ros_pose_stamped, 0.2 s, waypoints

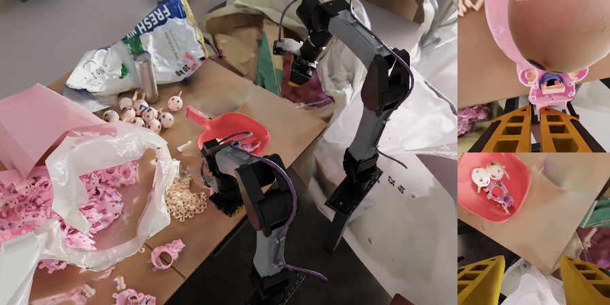R 308 -286 235, 30 27 -92, 51 -86 -8, 57. L 217 94 47, -15 -6 -99, -18 -98 8, 4. Camera -165 580 1137, 39 -46 -80, -77 -64 0
right_pose: {position: {x: 0.3077, y: -0.2860, z: 0.2353}, orientation: {x: -0.947, y: -0.249, z: -0.182, w: 0.092}}
right_gripper: {position: 0.0565}
left_pose: {position: {x: 0.2167, y: 0.0940, z: 0.0470}, orientation: {x: 0.992, y: -0.094, z: -0.072, w: 0.035}}
left_gripper: {position: 0.0043}

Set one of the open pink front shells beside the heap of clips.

right_pose: {position: {x: 0.3077, y: -0.2858, z: 0.2354}, orientation: {x: -0.947, y: -0.249, z: -0.182, w: 0.092}}
left_pose: {position: {x: 0.2202, y: 0.0922, z: 0.0409}, orientation: {x: 0.992, y: -0.096, z: -0.066, w: 0.052}}
left_gripper: {position: 0.0000}
